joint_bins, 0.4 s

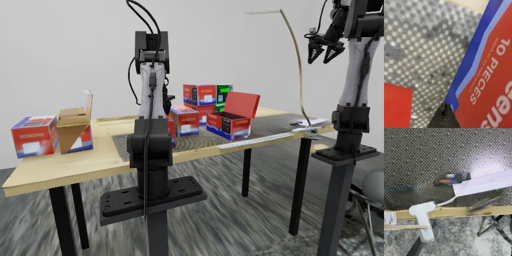R joints -42 91 111 -89 -17 -38, 276 -484 302, 46 -1 -89, -1 -100 1, 94. L joints -16 142 133 -77 10 -37, 474 151 64, 4 -18 -98, 34 -92 18, 0. Camera -389 383 254, 89 -37 -26, -38 -92 0

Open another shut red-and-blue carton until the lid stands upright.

128 128 128 128 128 128 255 123 131 134 128 129 123 0
